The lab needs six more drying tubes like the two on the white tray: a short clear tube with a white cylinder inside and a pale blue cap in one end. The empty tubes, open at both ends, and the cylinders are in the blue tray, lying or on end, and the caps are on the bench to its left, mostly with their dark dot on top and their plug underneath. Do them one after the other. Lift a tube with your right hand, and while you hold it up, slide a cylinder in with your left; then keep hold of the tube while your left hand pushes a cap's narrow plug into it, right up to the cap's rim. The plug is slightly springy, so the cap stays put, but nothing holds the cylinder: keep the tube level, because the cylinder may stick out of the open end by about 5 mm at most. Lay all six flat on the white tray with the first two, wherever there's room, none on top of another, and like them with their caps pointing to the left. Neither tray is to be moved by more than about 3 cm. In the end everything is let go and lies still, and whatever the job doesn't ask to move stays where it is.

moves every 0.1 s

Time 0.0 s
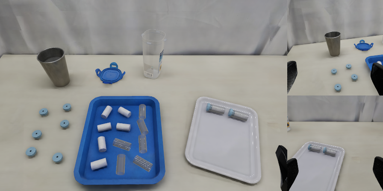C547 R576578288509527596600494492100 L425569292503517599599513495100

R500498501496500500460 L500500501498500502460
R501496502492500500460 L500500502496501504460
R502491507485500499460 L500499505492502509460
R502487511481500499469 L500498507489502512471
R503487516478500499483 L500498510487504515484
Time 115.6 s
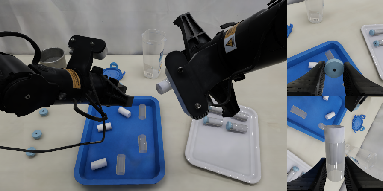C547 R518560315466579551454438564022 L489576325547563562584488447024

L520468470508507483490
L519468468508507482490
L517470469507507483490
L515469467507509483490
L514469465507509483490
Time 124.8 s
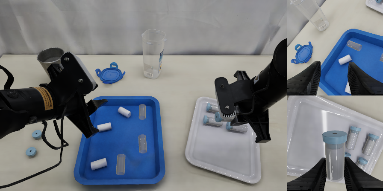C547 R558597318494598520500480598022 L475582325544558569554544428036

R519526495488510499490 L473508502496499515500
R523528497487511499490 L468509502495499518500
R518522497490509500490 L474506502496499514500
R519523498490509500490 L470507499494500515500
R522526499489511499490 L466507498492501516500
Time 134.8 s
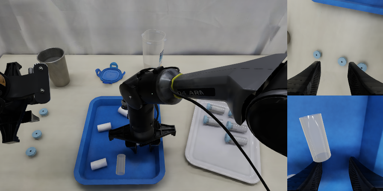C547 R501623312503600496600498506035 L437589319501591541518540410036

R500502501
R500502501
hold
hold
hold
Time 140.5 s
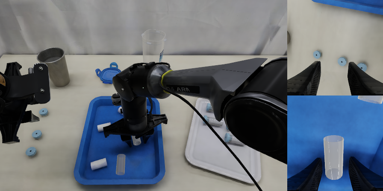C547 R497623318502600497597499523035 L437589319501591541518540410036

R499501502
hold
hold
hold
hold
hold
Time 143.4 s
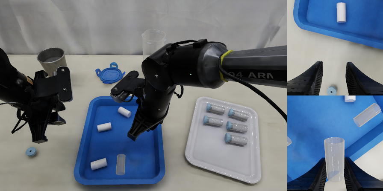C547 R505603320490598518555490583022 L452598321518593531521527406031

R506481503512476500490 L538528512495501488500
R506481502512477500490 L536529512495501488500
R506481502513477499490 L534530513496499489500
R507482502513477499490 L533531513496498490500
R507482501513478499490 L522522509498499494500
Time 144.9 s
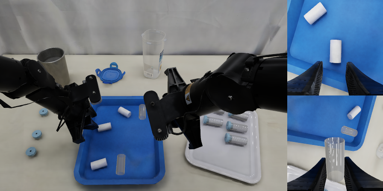C547 R516590317473586543472450582022 L467611327535591525527516405031

R503488499510488498490
R504489498511487497490
R504489498511487497490
R504489498511487497490
R502490500508491499490
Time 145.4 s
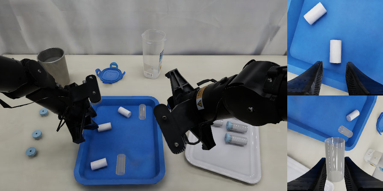C547 R518588316470582548455443569022 L467611327535591525527516405031

R500491501505495500490
R499493502503499501490
R498494502
R498494501
R498494501
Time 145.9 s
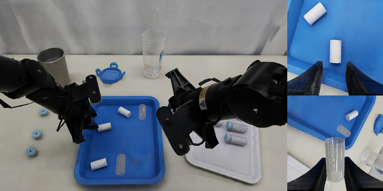C547 R519587316469581549453442566022 L467611327535591525527516405031

R498495501
R498497501
R499498500
hold
hold
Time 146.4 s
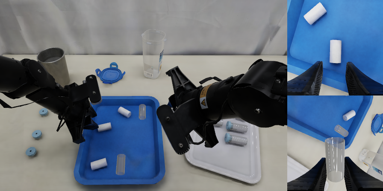C547 R518586316468580550454441566022 L467611327535591525527516405031

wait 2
L502504502496500499500
L504508504492501498500
L504514503492501498500
L503517500494500498500
L501517499496500499500
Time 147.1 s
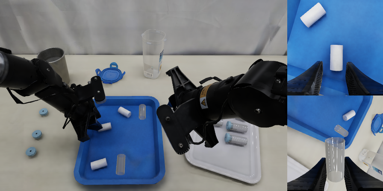C547 R518586316468580550454441566022 L469616328536591519526509404031

L501513500
L500508501
L500506501
L500507502
L500508502
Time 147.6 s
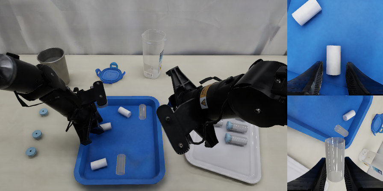C547 R518586316468580550454441566022 L470620328537591517526507404031

L500508502
L500507501
L499505501
L499502500
hold
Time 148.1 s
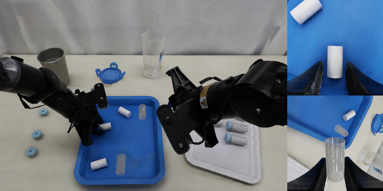C547 R518586316468580550454441566022 L470622329537591517526507404031

hold
hold
L499501499500500500480
L499501499500500500480
L499501499499500500491
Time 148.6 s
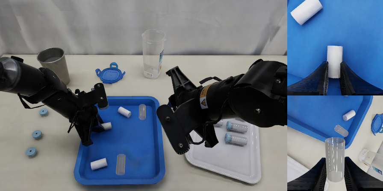C547 R518586316468580550454441566022 L470622329537591517526508404014

hold
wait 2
L499493499
L498485499
L502475494497498498500
L507466490495496495500
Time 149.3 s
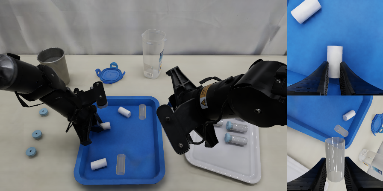C547 R518586316468580550454441566022 L470618328537592516528505404014

L517463484490492491500
L525465480486491489500
L529467476483490488500
L532466473482490487500
L533464471481490487500
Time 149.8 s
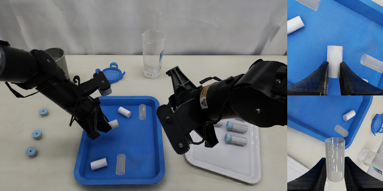C547 R518586316468580550454441566022 L479607319547588503540482410014

L533462470481490487500
L532460468480491488500
L531459467479492489500
L530457465479493490500
L528455464478494490500
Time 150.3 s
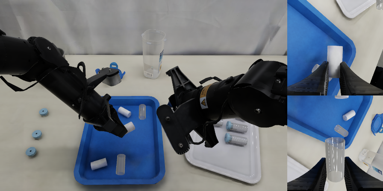C547 R518586316468580550454441566022 L490593307559579486547452426014

L528460473481496492500
L529465481484497493500
L525476492491499496500
L519485498495500497500
L513493501497501498500
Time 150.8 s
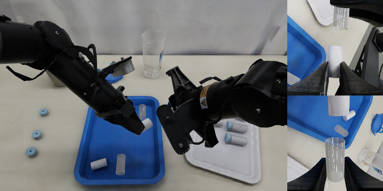C547 R518586316468580550454441566022 L499584303565573478547439436014

L511496501
L510496501
L511496501
L509496500
L507496499
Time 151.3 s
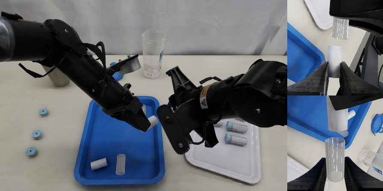C547 R518586316468580550454441566022 L502584305565573477547438437014

L505496498
L504496497
L503496496
L503496496
L502497497
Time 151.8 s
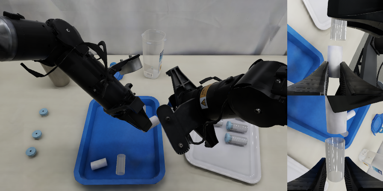C547 R518586316468580550454441566022 L503584304565572476546437437014

L502497498
hold
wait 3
R498500500
R497499500
R496499499
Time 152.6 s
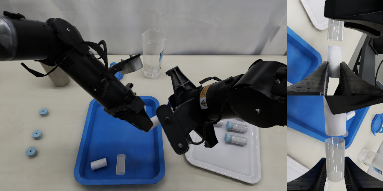C547 R518586316468580550454441566022 L503583304565572475546437437014

R495499498
R495500498
R494500497
R494500497
R494500497
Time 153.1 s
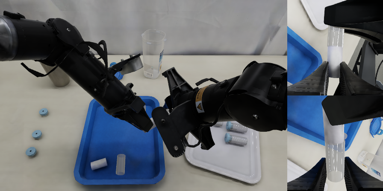C547 R516585315468580551454440565022 L503583304565572475546437437014

R496501498 L502500502
R497501499 L504500503
L505501504501501500500
R499502500 L506502505
R499502499 L506502504500502499500
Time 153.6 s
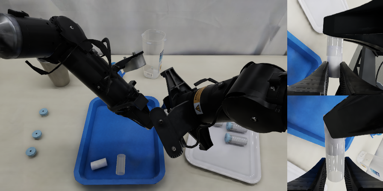C547 R515585315468580551454440565022 L505583306566571476545437437014

R499502499 L506502504
R500502500 L504502502
R501502500 L502502501
L501502501
hold
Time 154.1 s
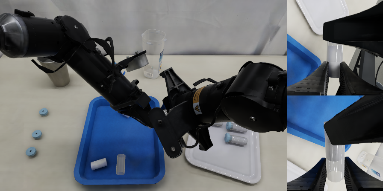C547 R515585314469580551454440566022 L506583306566571475544436437014

hold
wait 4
L500500501501500500522
L500500500501500500522
L500500500501500500512
hold
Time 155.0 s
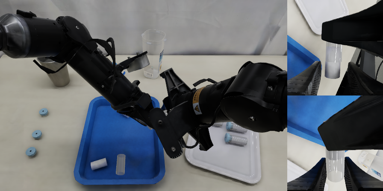C547 R515586314469580551454441566022 L506583306566571474543437436035

hold
hold
hold
L493500496
L486500492
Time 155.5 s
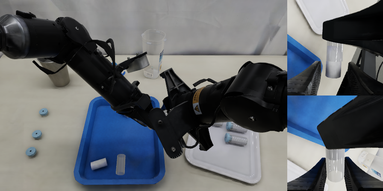C547 R515586314469580551454441566022 L506584305565571474544437436035

L474502488500499501500
L465504486500498502500
L474503491
L473509499501497506500
L469516506502495510500
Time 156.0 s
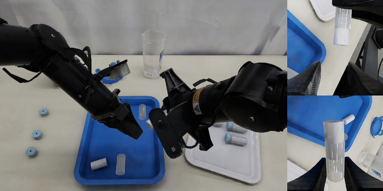C547 R515586314469580551454441566022 L496585302564573476547438437035

L466519508502494511500
R500496501 L462521510501492513500
R501493501 L460522511501492514500
R502490501 L459522511501492515500
R504483499499500501490 L457522510501492515500
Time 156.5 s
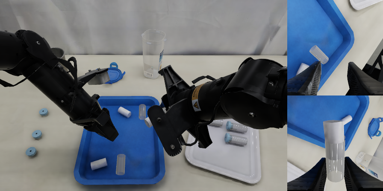C547 R514584315468580551453440565022 L481594306552584483562449441035

R506476498 L456521509501492515500
R507471499500500501490 L455520509501492515500
R508469499 L454519508502492515500
R509469498500501501490 L453518507502492515500
R510468498 L453517506502492515500
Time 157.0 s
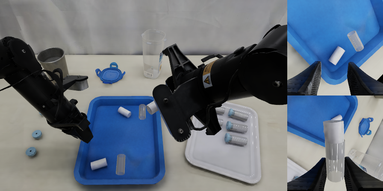C547 R515572315466579551453438563022 L464602309537592489577463447035

R510469497499501501490 L453516505502492514500
R509469497499500501490 L452514504502492514500
R509469497 L452514503502492514500
R507479497 L452513503502493515500
R506490497 L452512502502493515500
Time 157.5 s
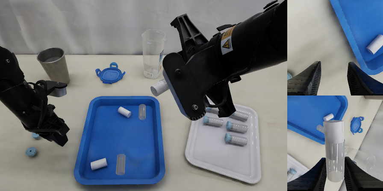C547 R517560315464578551454437563022 L447608311520598494587479454035

R505498497 L455510501502494513500
R505500498 L465507500502495510500
R504499498 L470505499502496508500
R504499498 L474503499502496508500
R503499498 L475503499501497507500
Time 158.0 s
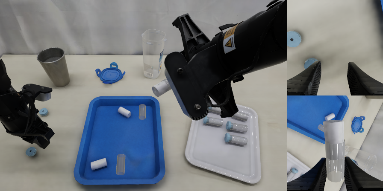C547 R518560315465578551454438563022 L435611311509600497591491459035

R502499499 L478503499501497506500
L481502498501498505500
L484502498501498505500
L486501498501498505500
L486501499501498504500
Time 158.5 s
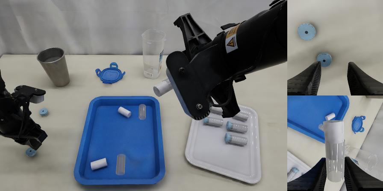C547 R518560314465579551454438564022 L430612310504600498592496461035

L486501499501498504500
L487501499501498504500
L490501499500498503500
L493500499
L494500499
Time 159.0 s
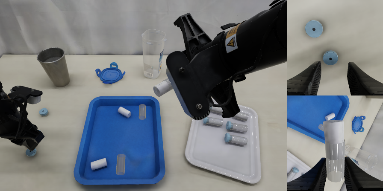C547 R518560314465579551454438564022 L427612310501600498592498462035

L495500499
L495500499
L495500499
L496500499
L497500499
hold
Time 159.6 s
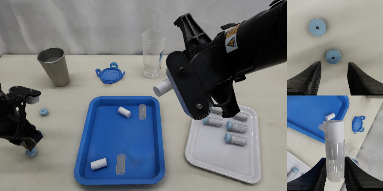C547 R518560314465579551454438564022 L426612310500600498593499463035

hold
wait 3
L500506500
L499512500
L499516500
L499519500
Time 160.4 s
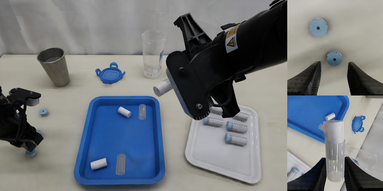C547 R518560314465579551454438564022 L425615310500600499593500463035

L500518499
L500516499
L500513499
L501512499
L501513499
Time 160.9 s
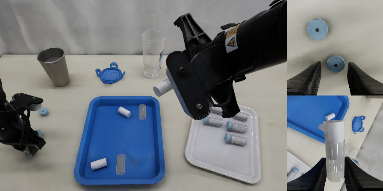C547 R518560314465579551454438564022 L425619310500600499593500463035

L501513499
L501512499
L501509498
L501506499
L502505498
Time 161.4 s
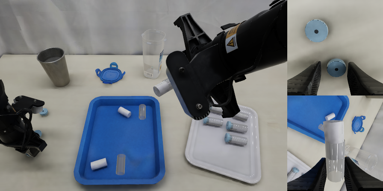C547 R518560314465579551454438564022 L425621310499600499593500463035

L502505498
L502505498
L501504499
L501502499
hold
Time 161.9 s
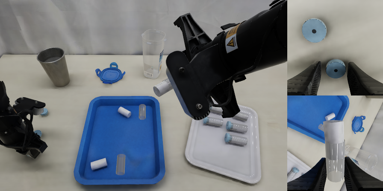C547 R518560314465579551454438564022 L425622310500600498593500463035

hold
hold
L500500500501500500464
L500500500501500500464
L500500500500500500476
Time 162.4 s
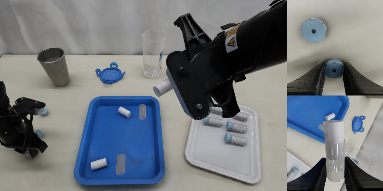C547 R518560314465579551454438564022 L425622310500600498593500463024

L500500500500500500476
L500500500500500500476
L500492501
L501484501
L507475507505500501490
L512467513510500501490
L521467520517501501490
L527470524520502500490
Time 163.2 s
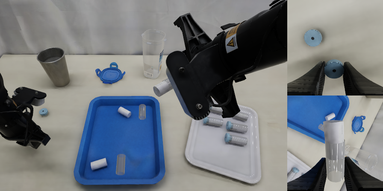C547 R518560314465579551454438564022 L430614313500600510593504462024

L522479519516501500490
L524480518517501498490
L528478518518502497490
L527478516517502497490
L533473516518503494490
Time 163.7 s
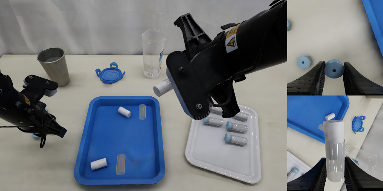C547 R518560314465579551454438564022 L441607319504595531592509461024

L540469515520503491490
L548464512522505488490
L551461509522505486490
L552459503520506484490
L553457499519507482490
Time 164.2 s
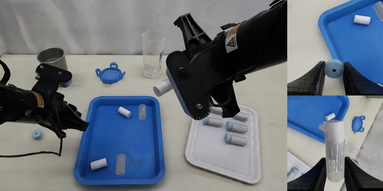C547 R518560314465579551454438564022 L460595322522581554590505457024

L552456493517508480490
L551455489515508479490
L549454484513508478490
L548453481512509477490
L545452477511509476490
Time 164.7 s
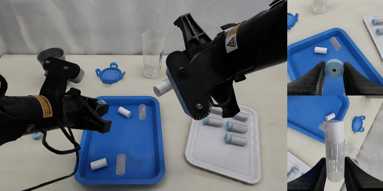C547 R518560314465579551454438564022 L480580316548560563584489446024

L543452473510510476490
L539451469508512476490
L537451466507512477490
L535455469505512478490
L533459472505511481490
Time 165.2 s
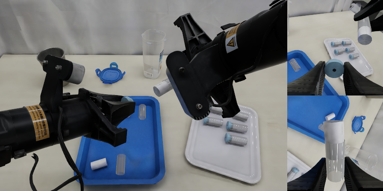C547 R518560314465579551454438564022 L495564303572537558569472433024

L529470487503507486490
L524479498503504492490
L520485506502502495490
L517489508502501496490
L513491506501501497490
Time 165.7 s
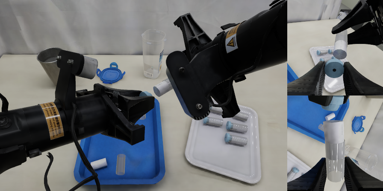C547 R518560314465579551454438564022 L503560302578530555563467430024

L512491505501501498490
L511491505
L512492505
L511493505
L511493505
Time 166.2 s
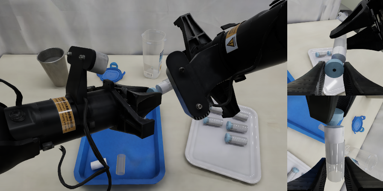C547 R518560314465579551454438564022 L506560304578530555563467430024

L509493504
L507493502
L505492501
L505492501
L505492501
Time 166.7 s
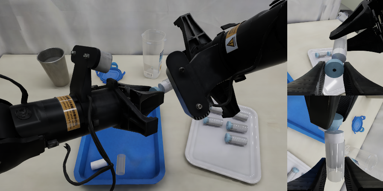C547 R518560314465579551454438564022 L507560305578530555563466430024

L505492501
L503494500
L502497500
L501498500
hold
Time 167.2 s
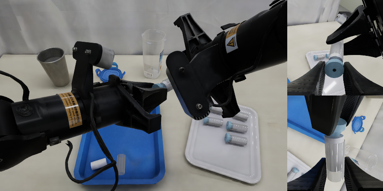C547 R518560314465579551454438564022 L508558305579528555562466429024

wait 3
L501500502
L501500503
L502500504
L502501504
L502501504501500501490
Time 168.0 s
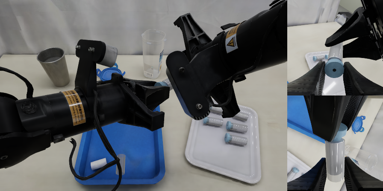C547 R518560314465579551454438564022 L509558306579528555562466429024

L502500503
L502498503504501503490
L501497503506502504490
L500497503508502504490
L500497502509502503490
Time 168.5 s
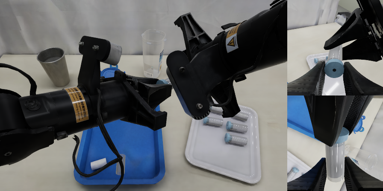C547 R518560315465579551454438564022 L510557307579528555561472426024

L500497502514502499490
L501497503517502494490
L502498503518502489490
L503500503518501487490
L501499502513500489490
